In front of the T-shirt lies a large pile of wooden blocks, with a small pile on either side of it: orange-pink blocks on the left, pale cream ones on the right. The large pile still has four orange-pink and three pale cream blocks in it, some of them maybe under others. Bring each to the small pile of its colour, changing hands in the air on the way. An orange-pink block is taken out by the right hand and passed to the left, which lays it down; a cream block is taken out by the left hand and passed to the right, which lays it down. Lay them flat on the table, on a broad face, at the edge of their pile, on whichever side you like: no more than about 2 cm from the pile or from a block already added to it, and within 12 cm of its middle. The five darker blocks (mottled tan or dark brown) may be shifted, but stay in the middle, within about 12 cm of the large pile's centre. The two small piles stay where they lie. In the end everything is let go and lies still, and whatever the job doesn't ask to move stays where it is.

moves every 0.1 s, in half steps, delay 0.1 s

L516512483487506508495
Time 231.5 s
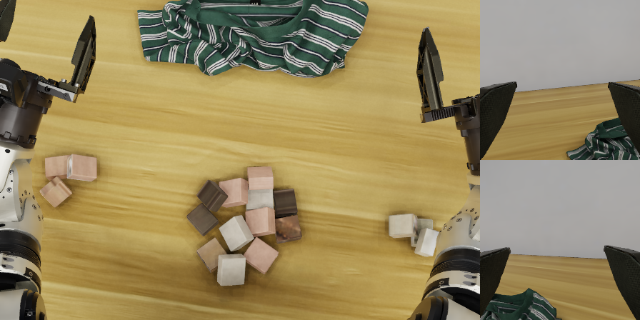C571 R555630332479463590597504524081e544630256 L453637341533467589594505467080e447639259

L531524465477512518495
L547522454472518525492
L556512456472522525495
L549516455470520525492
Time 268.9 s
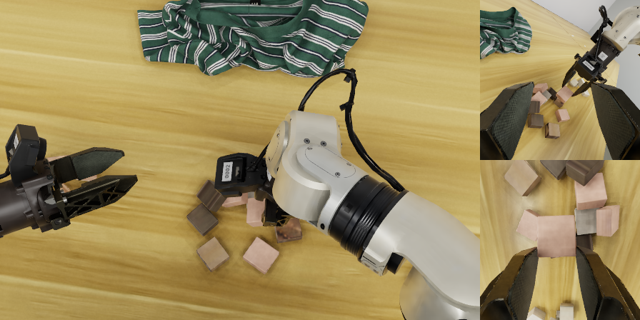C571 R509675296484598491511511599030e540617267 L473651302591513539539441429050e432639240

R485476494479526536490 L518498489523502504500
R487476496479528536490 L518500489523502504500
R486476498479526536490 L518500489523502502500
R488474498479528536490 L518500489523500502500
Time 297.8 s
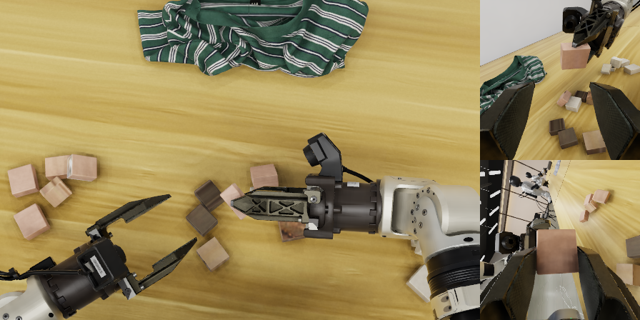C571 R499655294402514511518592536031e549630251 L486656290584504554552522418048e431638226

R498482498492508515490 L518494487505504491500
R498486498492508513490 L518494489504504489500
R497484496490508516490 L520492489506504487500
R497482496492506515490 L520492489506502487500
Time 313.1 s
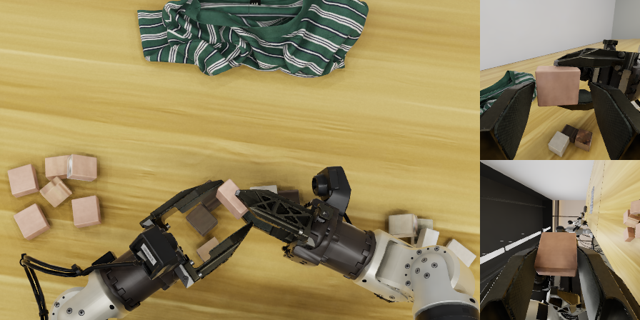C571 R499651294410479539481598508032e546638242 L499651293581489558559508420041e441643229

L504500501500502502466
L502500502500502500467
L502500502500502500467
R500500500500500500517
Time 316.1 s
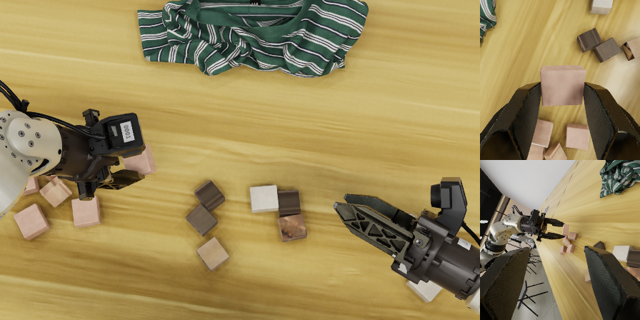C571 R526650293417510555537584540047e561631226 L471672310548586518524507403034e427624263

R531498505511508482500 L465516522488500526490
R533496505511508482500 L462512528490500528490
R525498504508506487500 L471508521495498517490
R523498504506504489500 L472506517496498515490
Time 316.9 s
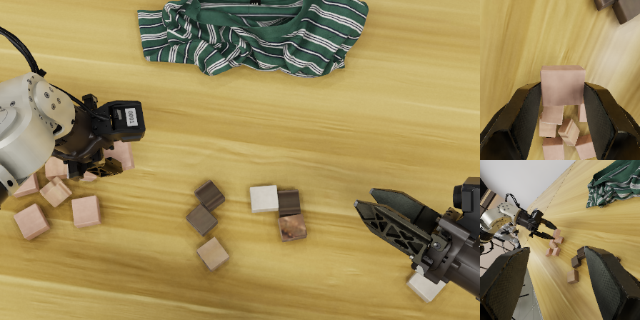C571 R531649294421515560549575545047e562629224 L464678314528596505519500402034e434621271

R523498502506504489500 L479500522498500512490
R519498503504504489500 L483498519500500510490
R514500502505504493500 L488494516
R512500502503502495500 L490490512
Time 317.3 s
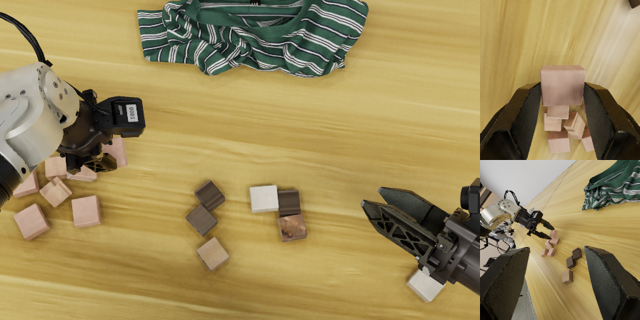C571 R533649294423516562552572546047e562629223 L462679315521598502518498402034e437620274

R512500502 L496488513
R511500502 L496488513
R508500501 L496488515
R508500501 L496490511
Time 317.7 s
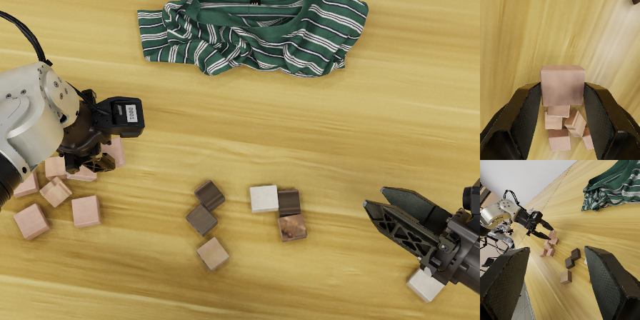C571 R533649294423516562553571547047e562629223 L461679315520598502517499401034e437620274

R506500501 L495492509
L499496504
L499496504
hold
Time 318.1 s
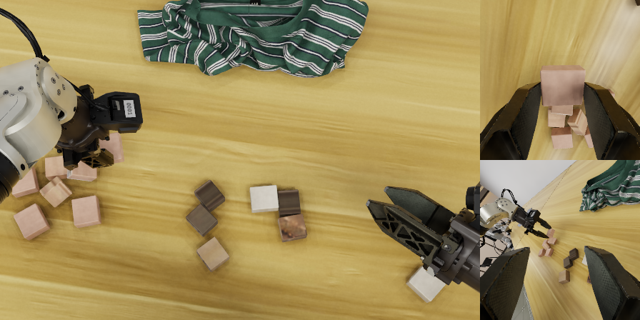C571 R534649294424517562554570547047e563629223 L461678316520598503518500402034e437619274

hold
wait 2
L502518486490500500490
L503534469478502502490
L505546467478504502490
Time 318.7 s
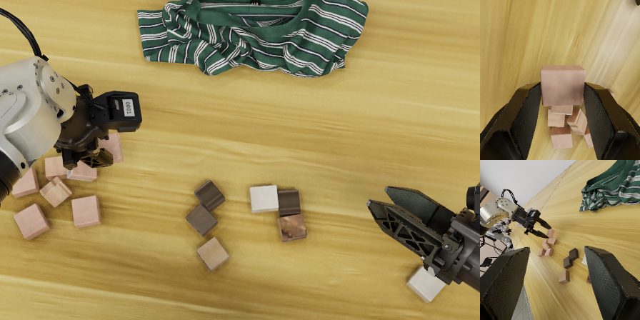C571 R534649294424517562554570547047e563629223 L461679316520598501519497402034e438620274

L500550474482504501490
L497548484490502502490
L494546491
L497536496
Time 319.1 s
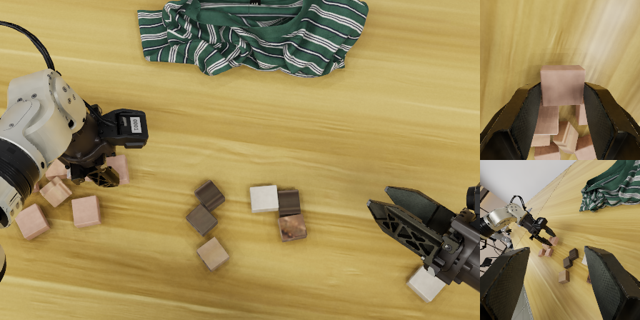C571 R534649294424517562554570547047e563629223 L461688312521597491518487403034e444622275

L498530498
L496518499
L500512498
L500508498500502502514
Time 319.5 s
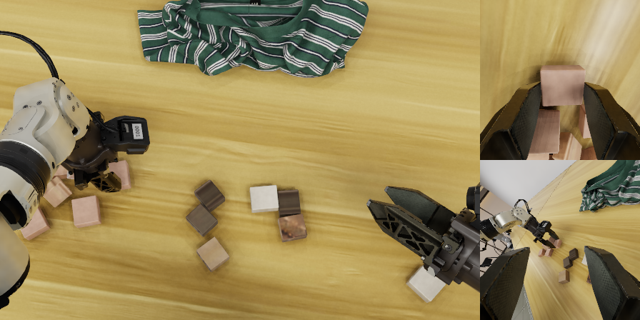C571 R534649294424517562554570547047e563629223 L461691312521597491518487403034e447623276

L501506496500504502511
L502504498500504502508
L503504495
L499506494
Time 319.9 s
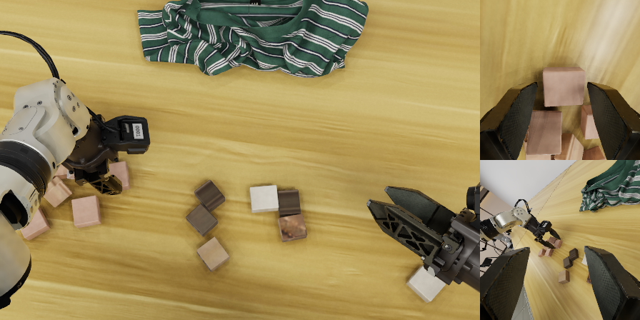C571 R534649294424517562554570547047e563629223 L461691312520598491518488402044e447623276

L501504496
L499480496500502498500
L502454498501502494500
L517440495506502487500
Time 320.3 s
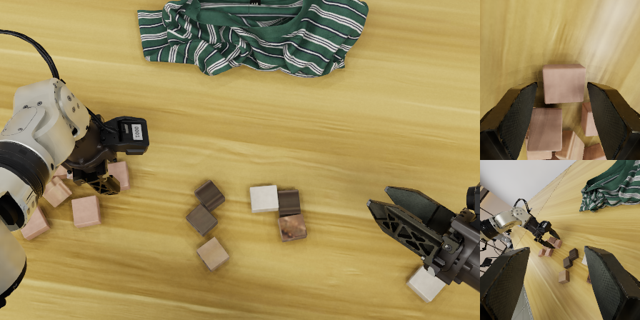C571 R534649294424517562554570547047e563629223 L460690312519598492517489402044e445623275

L541440491507504479500
L565448489508504476500
L579454489510504474500
L560472492507502481500
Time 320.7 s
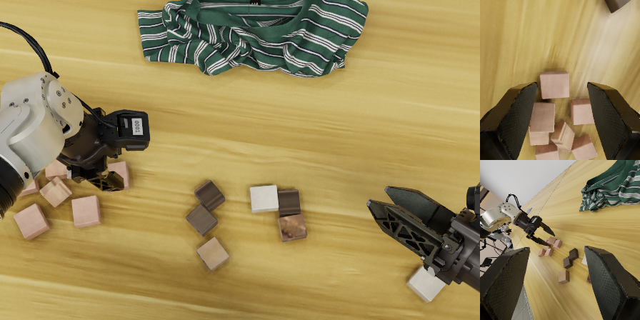C571 R534649294424517562554570547047e563629223 L466681310528596495513491401044e437622273

L558482493508500485500
L567488491508500485500
L579490487508500485500
L579494487508500485500
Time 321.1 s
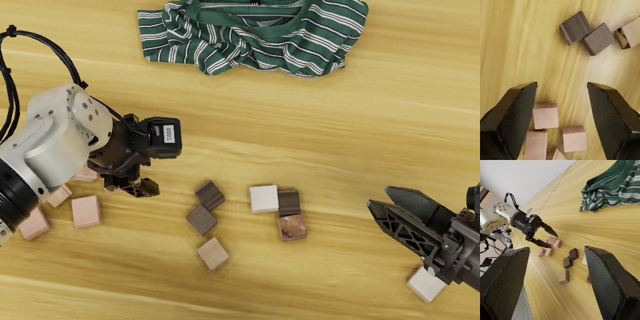C571 R534649294424517562554570547047e563629223 L477679308536593498510494401044e438624272

L577500489508500485500
L571502490506500485500
L550500494504500489500
L540502496505498491500
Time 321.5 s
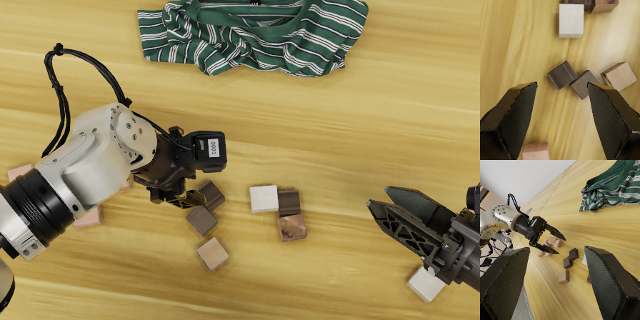C571 R534649294424517562554570547047e563629223 L491679305543590501508497400044e443627271

L536504496503498491500
L539504494503500491500
L530504499503500493500
L524504498503500493500
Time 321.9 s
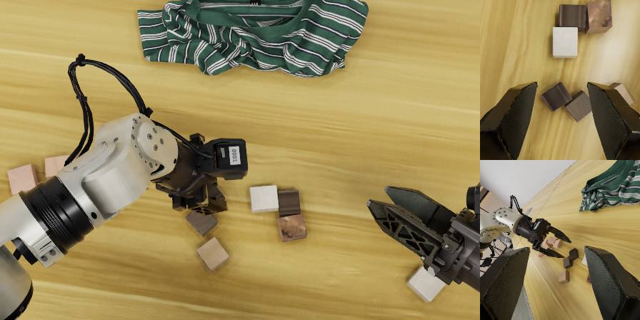C571 R534649294424517562554570547047e563629223 L497681304546589502508498400044e446629271

L522504498503500493500
L520502497
L520500499
L520502497501500496500
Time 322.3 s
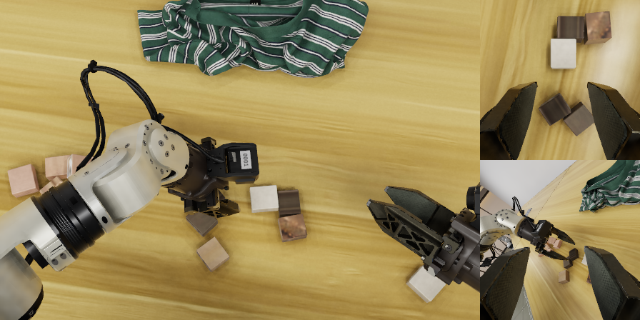C571 R534649294424517562554570547047e563629223 L500682304548587503508499400044e448630270

L516502497
L510500498
L506500499
L506498499
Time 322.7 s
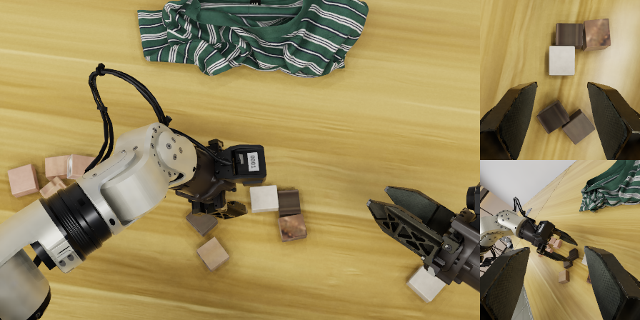C571 R534649294424517562554570547047e563629223 L502682304549587504508499400044e449631270

L506498499
L506498499
L504498499
hold
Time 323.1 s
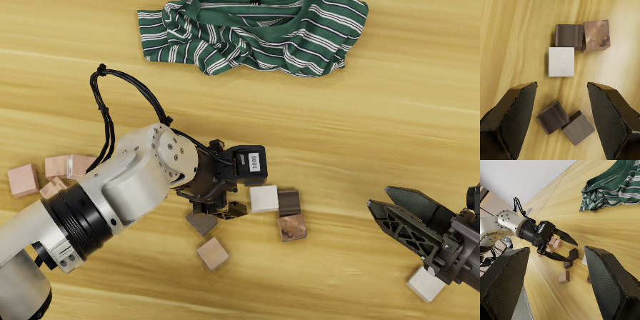C571 R534649294424517562554570547047e563629223 L502682303549587503508499400044e450631270

hold
hold
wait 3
L506512501502500498500
L513524504
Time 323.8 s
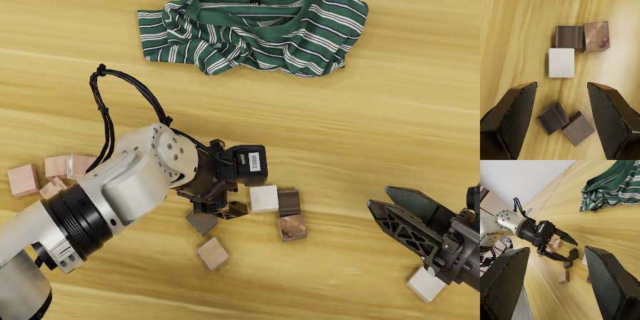C571 R534649294424517562554570547047e563629223 L503682304550586504508500400044e451631270

L515534506
L513538508
L513536508
L511532508
